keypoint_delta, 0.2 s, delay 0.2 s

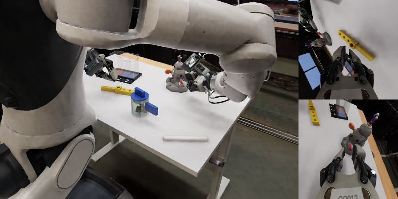R 147 428 831, -61 32 73, 65 -34 69, 21. L -144 430 855, 68 71 -19, -73 68 -7, 7. Camera 490, 0 53 85, 100 0 0

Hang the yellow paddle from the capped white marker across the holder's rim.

R493482468519510516540523511 L492499502490507492503502514
